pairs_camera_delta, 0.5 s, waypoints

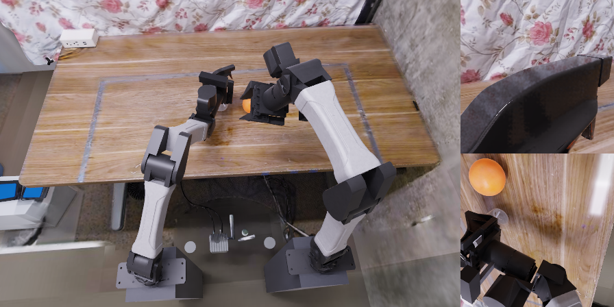R 35 -126 761, -33 13 93, -4 99 -15, 56. L -26 -258 1045, 29 -81 51, 96 26 -13, 59. Camera 873, 0 -47 -88

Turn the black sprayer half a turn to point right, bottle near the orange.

R: rotation rx=-0.3 ry=+0.3 rz=-0.2 grip=+1 | L: position x=-1 y=+16 z=+24 rotation rx=-2.8 ry=-0.1 rz=+0.9 grip=-1
